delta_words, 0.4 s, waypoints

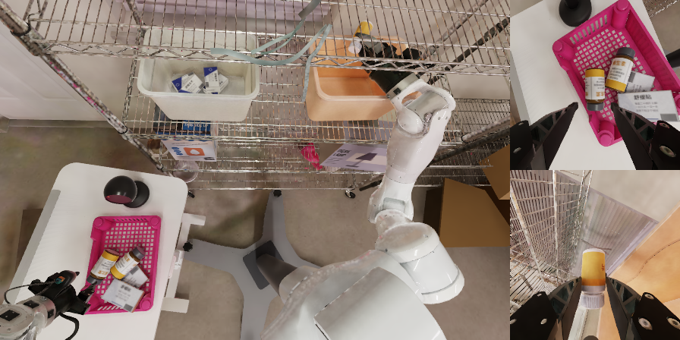R 323 461 512, -56 -3 83, 32 92 24, 35. L -434 760 -120, -2 97 24, 89 12 -45, 59. Camera 876, 8 95 29, 100 -8 0

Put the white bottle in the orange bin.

R down 59 away 5 tipnear 26 cw 3 tipright 4 close 35 L open 1
